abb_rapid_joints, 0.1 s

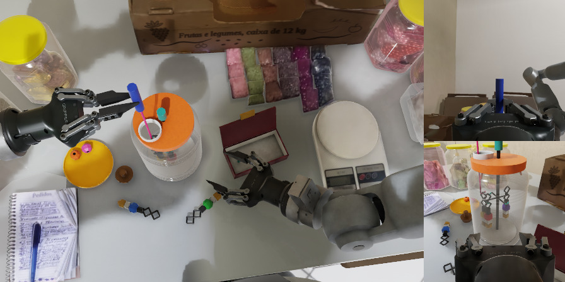R joints 6 34 -101 132 59 6 38, 332 -1 117, 59 66 -47, 75 -66 0, 69. L joints 61 -21 -17 -103 -74 -2 67, 384 126 394, 6 -99 11, -100 -6 1, 14. Camera 100 53 980, 32 -6 -95, -17 -99 0
T_ROB_R: MoveAbsJ [5.7,34.2,-100.6,132.2,59.1,6.3,38.3], vmax, fine, tool0;
T_ROB_R: g_MoveTo 69.3;
T_ROB_L: MoveAbsJ [61.3,-20.8,-17.4,-103.1,-73.9,-1.9,67.4], vmax, fine, tool0;
T_ROB_L: g_MoveTo 13.5;

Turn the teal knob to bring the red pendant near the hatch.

T_ROB_R: g_MoveTo 69.6;
T_ROB_L: MoveAbsJ [53.4,-23.4,-14.5,-100.1,-73.0,2.7,72.3], vmax, fine, tool0;
T_ROB_L: g_MoveTo 0.0;
